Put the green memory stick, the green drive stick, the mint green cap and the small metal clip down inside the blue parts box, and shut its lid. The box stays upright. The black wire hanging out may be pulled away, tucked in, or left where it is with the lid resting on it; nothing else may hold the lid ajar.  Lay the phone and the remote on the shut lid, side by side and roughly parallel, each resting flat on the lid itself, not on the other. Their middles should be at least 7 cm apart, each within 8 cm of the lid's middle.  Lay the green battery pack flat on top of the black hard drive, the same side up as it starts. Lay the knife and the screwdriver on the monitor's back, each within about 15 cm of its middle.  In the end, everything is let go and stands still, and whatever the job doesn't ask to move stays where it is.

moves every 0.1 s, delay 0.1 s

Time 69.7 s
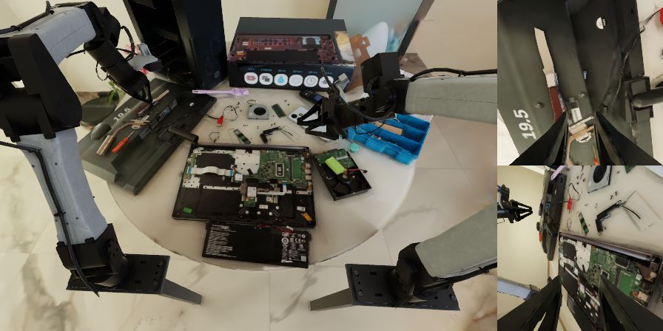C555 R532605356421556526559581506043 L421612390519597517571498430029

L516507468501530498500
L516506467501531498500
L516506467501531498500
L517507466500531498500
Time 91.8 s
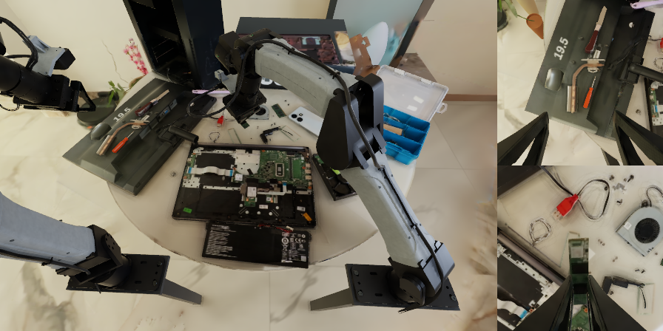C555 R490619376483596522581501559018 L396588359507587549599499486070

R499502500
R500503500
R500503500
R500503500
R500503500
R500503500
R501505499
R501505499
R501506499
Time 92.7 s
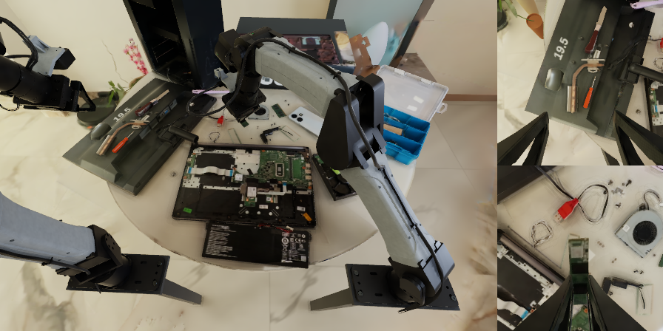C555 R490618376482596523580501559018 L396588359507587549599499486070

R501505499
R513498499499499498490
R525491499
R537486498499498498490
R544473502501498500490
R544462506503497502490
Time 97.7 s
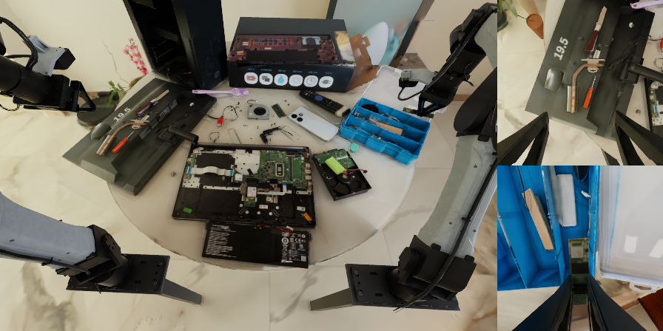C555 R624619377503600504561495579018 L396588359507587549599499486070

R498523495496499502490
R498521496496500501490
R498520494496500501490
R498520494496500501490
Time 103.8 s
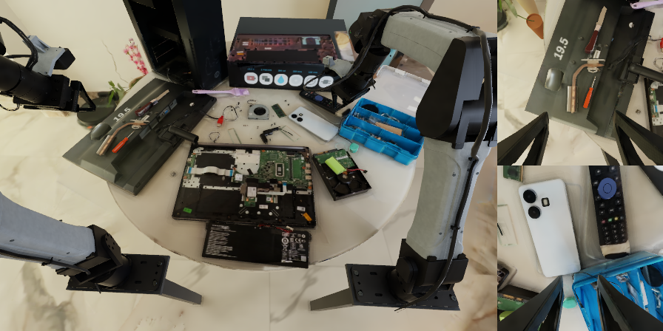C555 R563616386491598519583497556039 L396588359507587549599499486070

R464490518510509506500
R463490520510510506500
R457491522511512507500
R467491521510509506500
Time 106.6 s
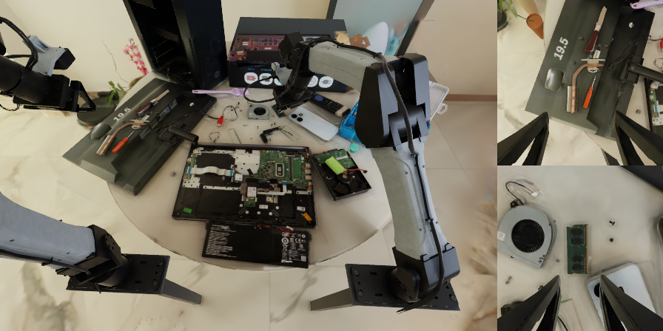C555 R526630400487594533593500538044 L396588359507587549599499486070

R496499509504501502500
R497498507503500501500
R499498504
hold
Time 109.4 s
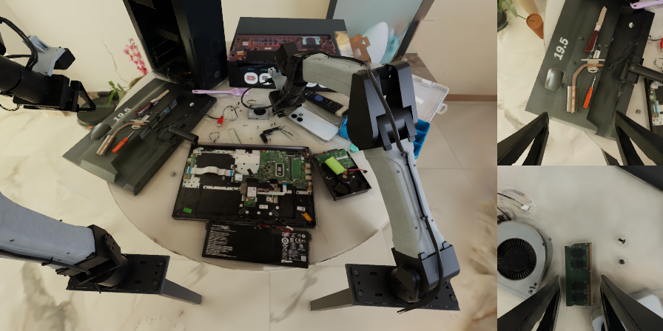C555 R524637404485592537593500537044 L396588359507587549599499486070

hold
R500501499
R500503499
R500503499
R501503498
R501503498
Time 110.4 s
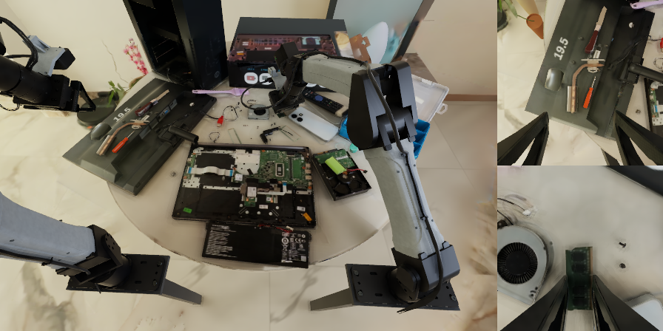C555 R523637405484591538593500537028 L396588359507587549599499486070

R502503496498499499472
R502503496498499499472
R502492496
R502481496
R502463497
R501447499501500500490
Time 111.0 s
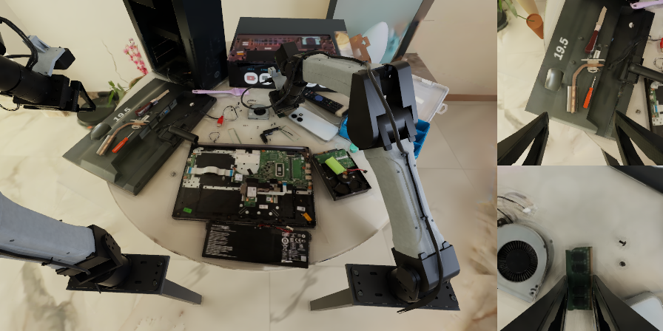C555 R524636403486593535593501537028 L396588359507587549599499486070

R499442503503500501490
R499446504504500502490
R500460503504500501490
R500474502503500501490
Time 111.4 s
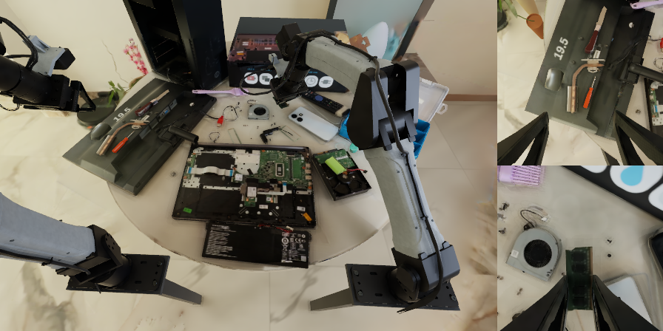C555 R524623404485592536593500537028 L396588359507587549599499486070

R500482501
R499481504504500501490
R498480506505500502490
R498480507505500502490
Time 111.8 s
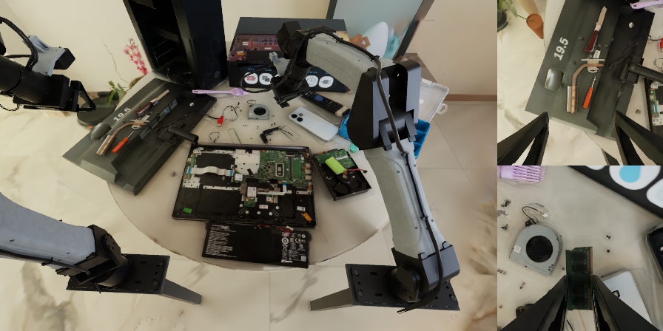C555 R524624403486593534593501537028 L396588359507587549599499486070

R498480507505500502490
R498481507505500502490
R499487505503500501490
R500491502
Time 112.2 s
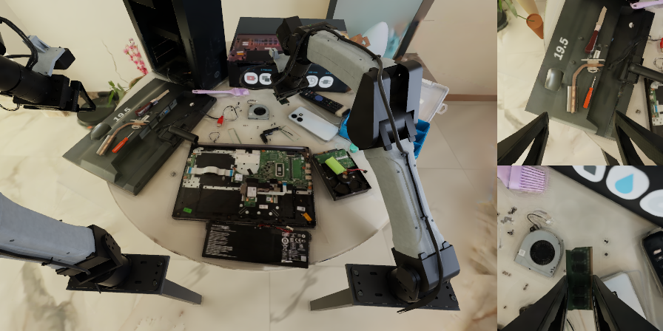C555 R524621404485592536593500537028 L396588359507587549599499486070

R500493502
hold
hold
hold
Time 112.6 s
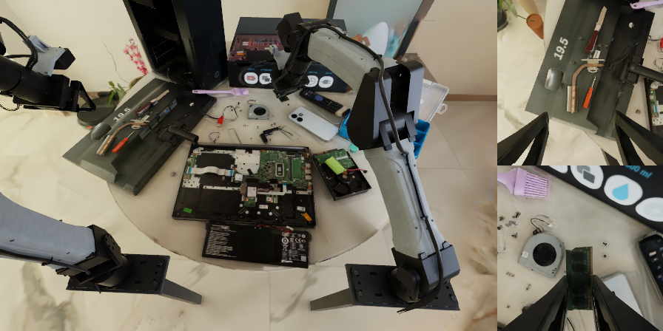C555 R523619405485591537593500537028 L396588359507587549599499486070

hold
hold
R512491497500498499490
R523484494499496498490
R533480490498494498490
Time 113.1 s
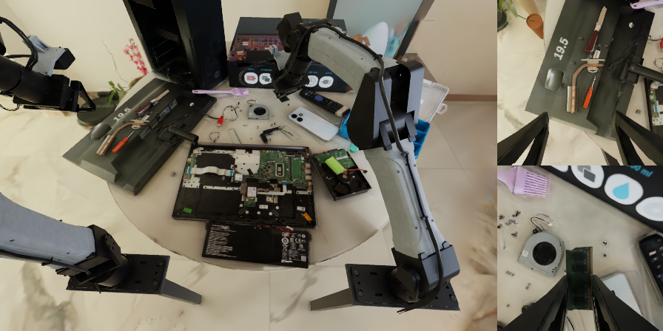C555 R524618404485592537592500539028 L396588359507587549599499486070

R543478488497494497490
R547483486496493496490
R533492487495493497490
R530500484494492496490
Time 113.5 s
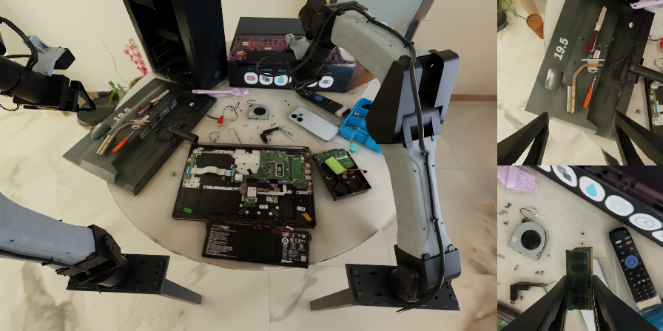C555 R539610402486592536591497542028 L396588359507587549599499486070

R532505482493491496490
R538504480493491496490
R532500484494492497490
R535499486495493497490
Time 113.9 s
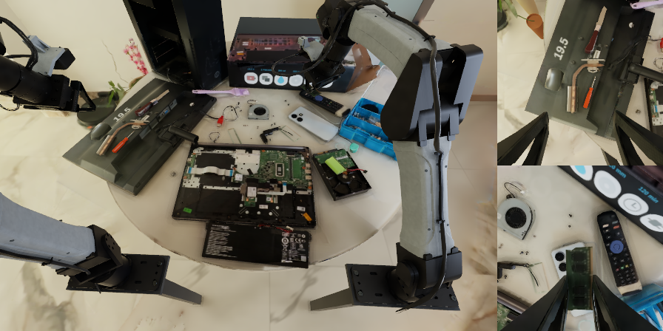C555 R549610398487594530588496548028 L396588359507587549599499486070

R535502484494491497490
R538504481493490496490
R531503482494492497490
R533504482494492497490
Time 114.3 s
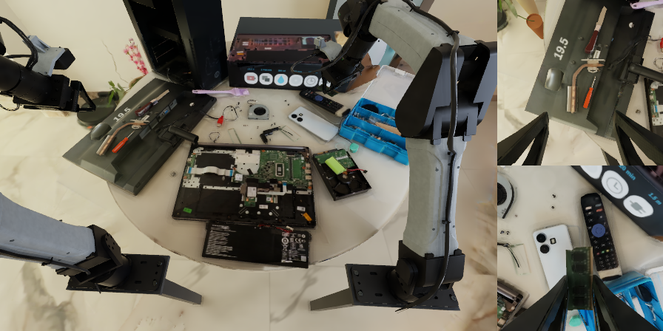C555 R561609396489596526585495553028 L396588359507587549599499486070

R534504481493491497490
R539505480493490496490
R532505482493492497490
R533504481493492497490
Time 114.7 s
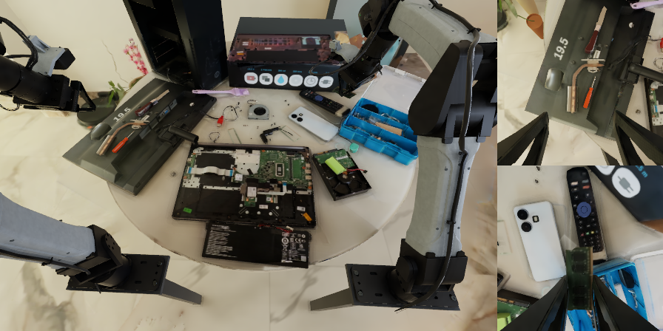C555 R573610393492597523581493558028 L396588359507587549599499486070

R533503480493491497490
R539503480493491496490
R532502482494492497490
R534501482494492497490
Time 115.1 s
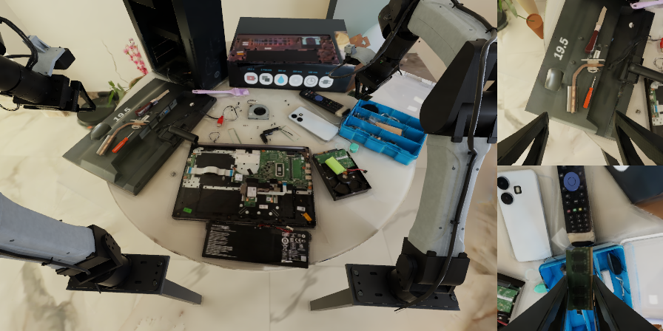C555 R584610389493598518577494563028 L396588359507587549599499486070

R535500482494491496490
R540500482493491495490
R533501484494493496490
R535505483492493496490
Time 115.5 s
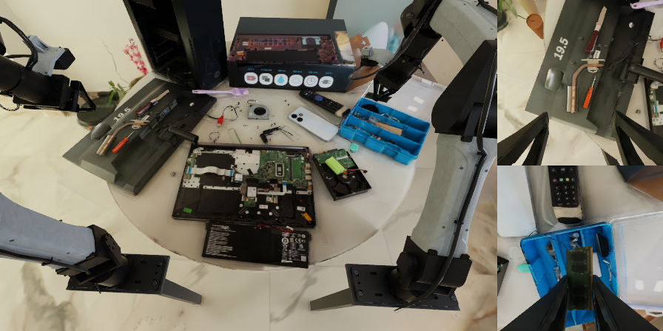C555 R596607386496599516573491568028 L396588359507587549599499486070

R535512481490492496490
R536514482490491496490
R540519480489491496490
R542524479488491496490
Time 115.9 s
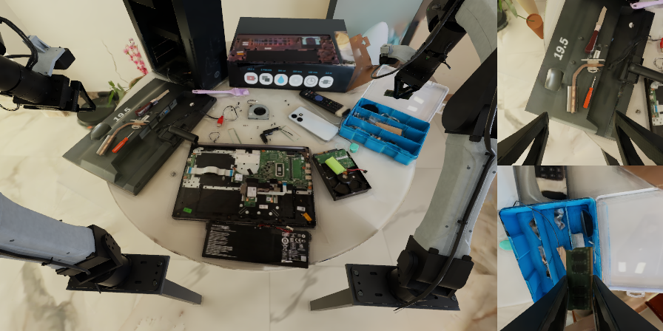C555 R607605383501599515568489572028 L396588359507587549599499486070

R529523483489493498490
R528524484490493497490
R530525484490492497490
R526534485489493499490
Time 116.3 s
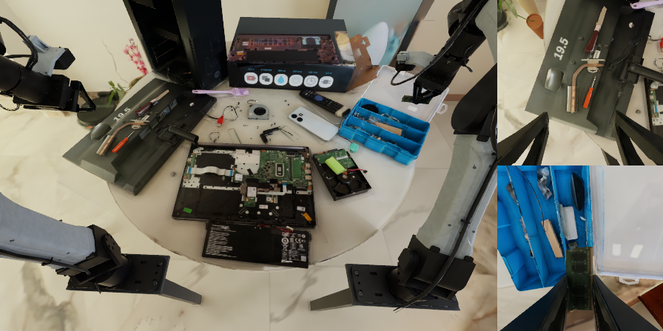C555 R617607379505599511563488576028 L396588359507587549599499486070

R521543487487495500490
R512548490487497502490
R504546493489497502490
R500537494492498502490
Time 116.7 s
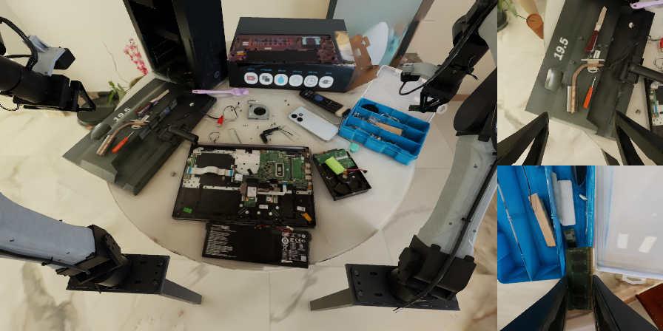C555 R623615377505600505561493579028 L396588359507587549599499486070

R499533493493499502490
R499532494493499502490
R499530494493499502490
R498530493493499502490
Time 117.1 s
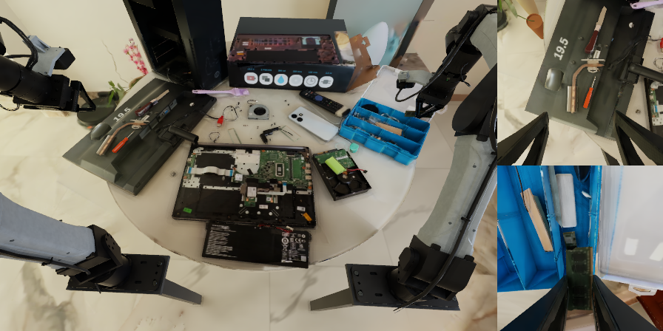C555 R623618378505600504560494579028 L396588359507587549599499486070

R498532491492499503490
R497534491492499503490
R497532492493499502490
R497531491493500502490
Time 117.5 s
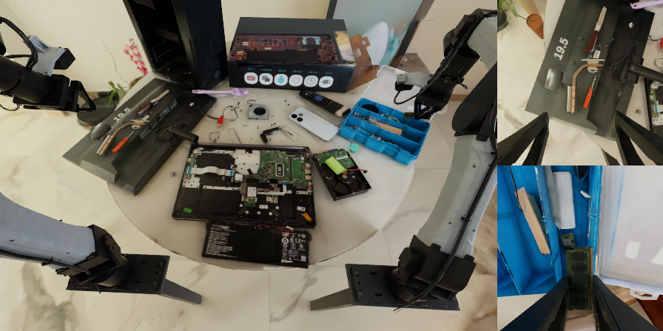C555 R623621378505600504560494580028 L396588359507587549599499486070

R497527491493500502490
R498521492494500502490
R498520492494500502490
R497520491493500502490
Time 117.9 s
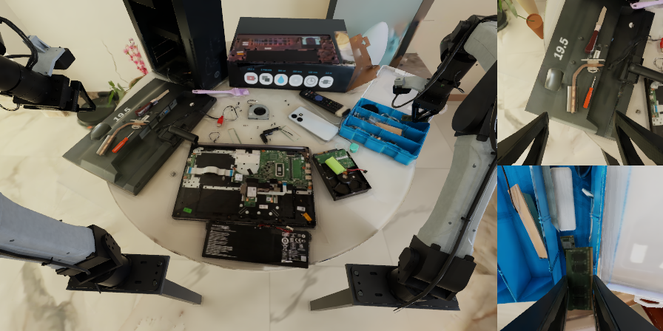C555 R624623378505600503560494580028 L396588359507587549599499486070

R497520491493500502490
R497519491494500502490
R498515492495500502490
R498508495497500501490
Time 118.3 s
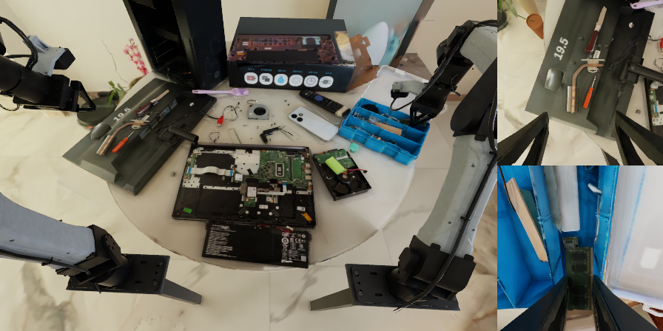C555 R623628375503600498560500580028 L396588359507587549599499486070

R500501500
hold
R500498500
R500498500
R500498500
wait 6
R500498501
hold
hold
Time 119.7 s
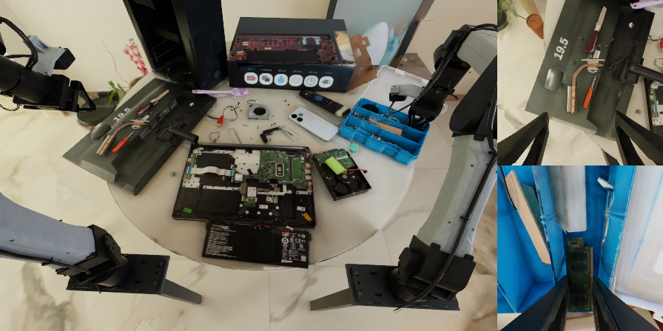C555 R623628375503600497560500580028 L396588359507587549599499486070

hold
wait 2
R500500500500500500514
R500500500500500500508
R500500500500500500507
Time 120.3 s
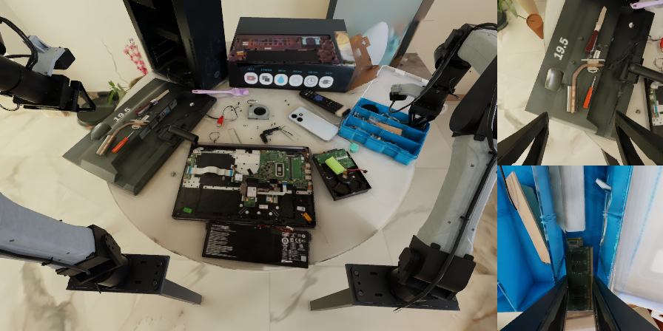C555 R623628376503600498560500580038 L396588359507587549599499486070

hold
hold
hold
hold
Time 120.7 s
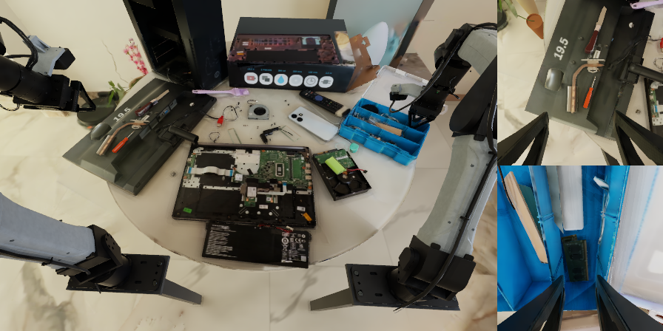C555 R623628375503600498560500580036 L396588359507587549599499486070

R500490500
R500480500
R497464500503500499500
R493456496505500499500
R478465489504500501500
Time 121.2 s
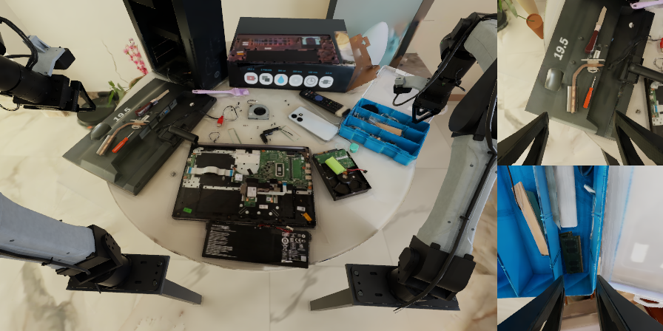C555 R623622376504600499560498580036 L396588359507587549599499486070

R465467488506499501500
R454471489507499502500
R462479499508500502500
R464486502508501503500
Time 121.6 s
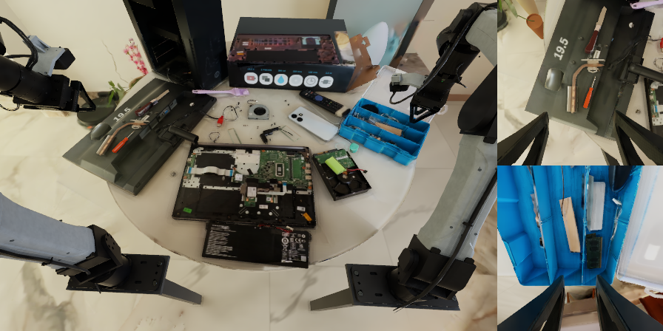C555 R612615371503600500557499582036 L396588359507587549599499486070

R465492500508502503500
R458493495507502504500
R465488499508502503500
R463486502509501503500
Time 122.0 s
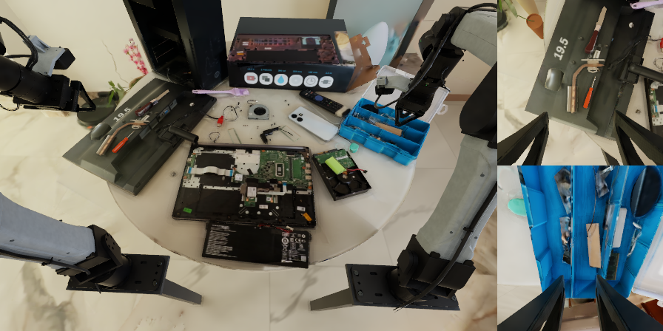C555 R601616368500600500557500582036 L396588359507587549599499486070

R462488500509502504500
R457491495507502504500
R464490498507502504500
R463489499508502504500
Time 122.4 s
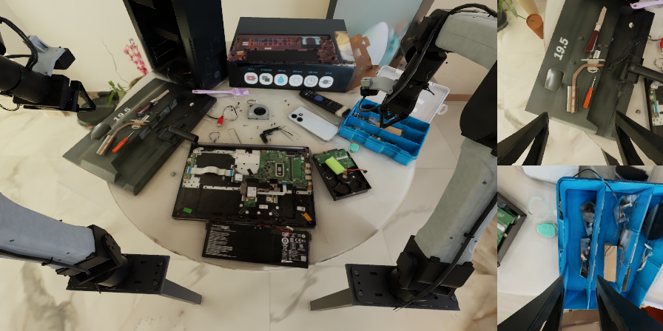C555 R589615366498600502555499583036 L396588359507587549599499486070

R462490498508503505500
R456492494507503505500
R463490498507502505500
R461491498507502505500
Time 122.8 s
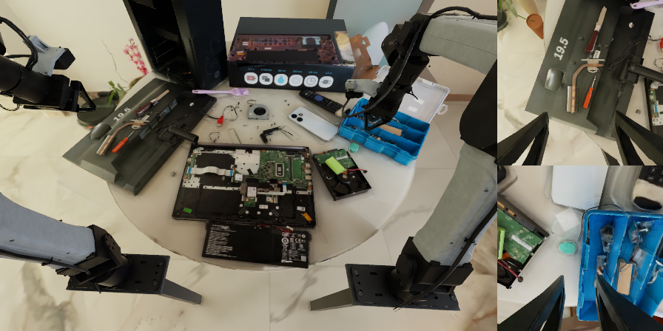C555 R577615363496600504554499584036 L396588359507587549599499486070

R461491497507503506500
R456492493507503506500
R463491496507502506500
R462490497507502506500
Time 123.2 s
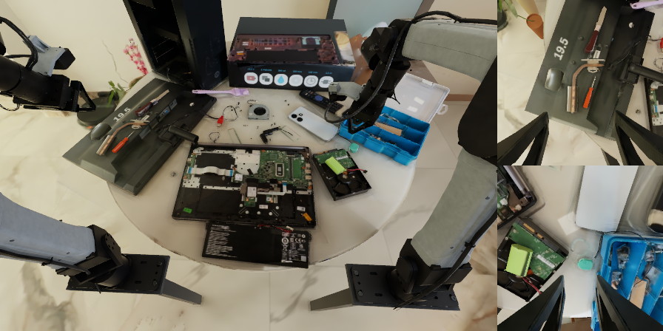C555 R566615361493600505554499584036 L396588359507587549599499486070

R461491497507503506500
R456492494506503506500
R462491495506502506500
R462491495506502507500
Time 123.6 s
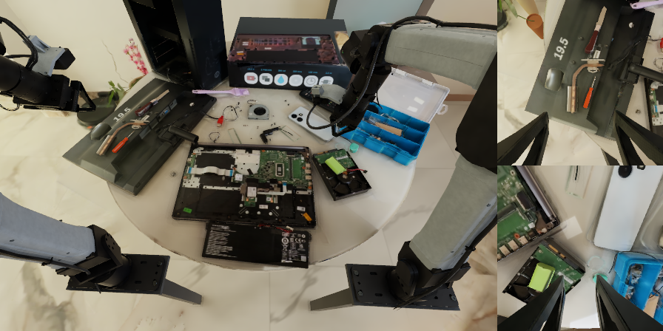C555 R554615358491599507553499585036 L396588359507587549599499486070

R461491495506503507500
R456491493506503507500
R462491495506502507500
R461491495506502507500
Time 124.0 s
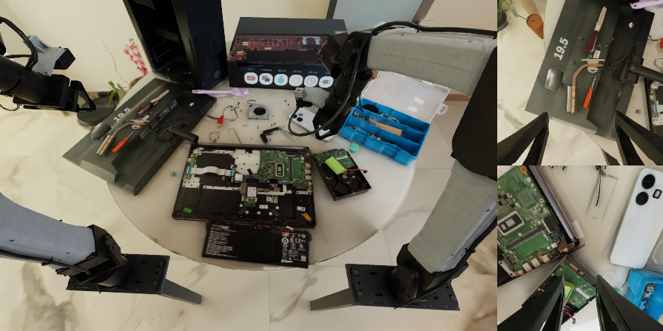C555 R542615356488599508552499586036 L396588359507587549599499486070

R461490495506503507500
R456490494506503508500
R462491495505502507500
R462491495505503507495
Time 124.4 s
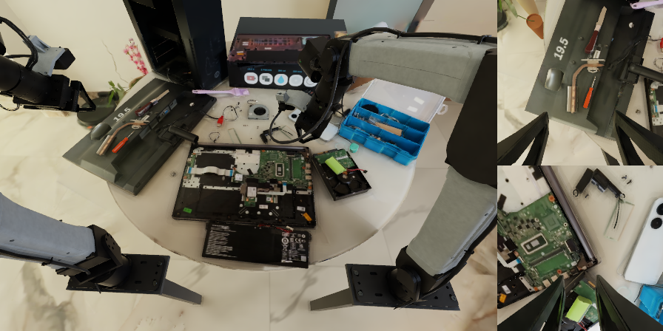C555 R531615353485598510551499586036 L396588359507587549599499486070

R461491496505503507495
R455492495505503508500
R461492497505502507500
R460492499505503507500
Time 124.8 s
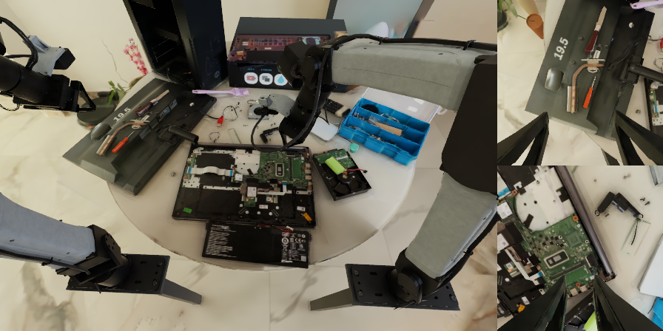C555 R520615349482598511550500587031 L396588359507587549599499486070

R457493501505503508500
R451494501505503508500
R459495501505502507500
R459495501505502507500
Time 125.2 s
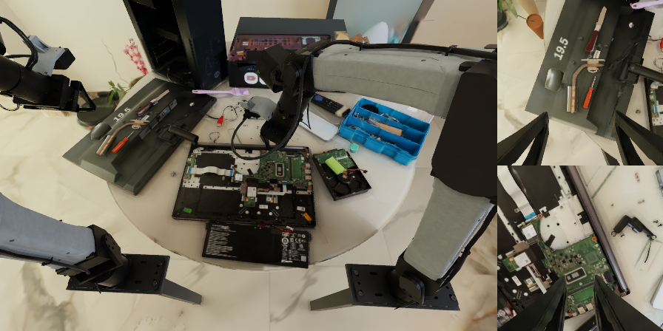C555 R508614346479597512549500587031 L396588359507587549599499486070

R458494501505503507500
R451493501505503507500
R459494501505502507500
R459494500505502507500
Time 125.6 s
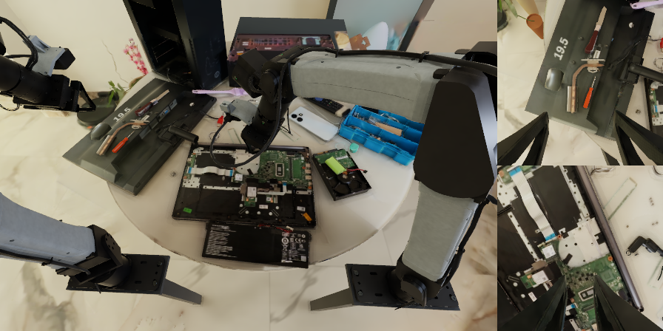C555 R496614344475596513549501587031 L396588359507587549599499486070

R459494500504503507500
R451494500505503507500
R458494500504502507500
R458495498504502507500
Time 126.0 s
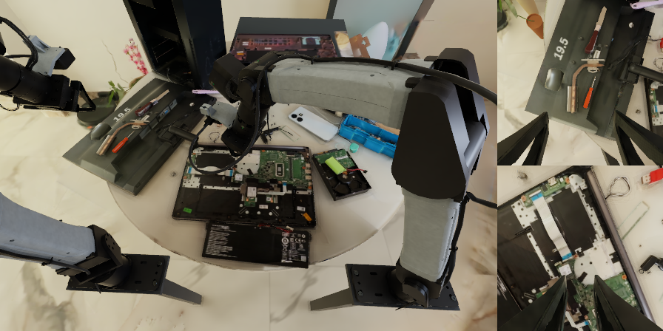C555 R485614341473595514548501588031 L396588359507587549599499486070

R457494499504503507500
R451493498505502508500
R460494498504502507500
R459497497504502507500
